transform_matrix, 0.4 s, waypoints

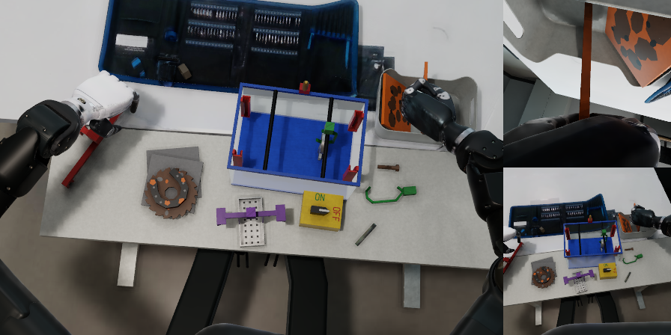R 660 -225 152, 83 -8 -56, -7 96 -25, 5, tips -33 93 166, -35 127 175, -33 94 115, -52 95 112, -70 99 108. L 476 320 157, -7 -16 -98, 92 -39 0, 33, tips 3 89 164, 5 145 178, 14 99 111, 32 102 111, 50 107 111. Camera 145 10 1279, 25 5 -97, 20 -98 0
right matrix: -0.560 -0.074 0.825 0.660 -0.251 0.964 -0.084 -0.225 -0.789 -0.254 -0.559 0.152; gripper: 0.005; thumb: -0.033 0.093 0.166; index: -0.035 0.127 0.175; middle: -0.033 0.094 0.115; ring: -0.052 0.095 0.112; little: -0.070 0.099 0.108
left matrix: 0.382 0.921 -0.072 0.476 0.907 -0.389 -0.159 0.320 -0.175 -0.005 -0.985 0.157; gripper: 0.033; thumb: 0.003 0.089 0.164; index: 0.005 0.145 0.178; middle: 0.014 0.099 0.111; ring: 0.032 0.102 0.111; little: 0.050 0.107 0.111

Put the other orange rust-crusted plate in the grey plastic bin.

right matrix: -0.551 -0.075 0.831 0.659 -0.290 0.951 -0.106 -0.219 -0.782 -0.300 -0.546 0.126; gripper: 0.000
left matrix: 0.381 0.922 -0.072 0.476 0.908 -0.388 -0.159 0.320 -0.175 -0.005 -0.985 0.157; gripper: 0.040; index: 0.005 0.144 0.178
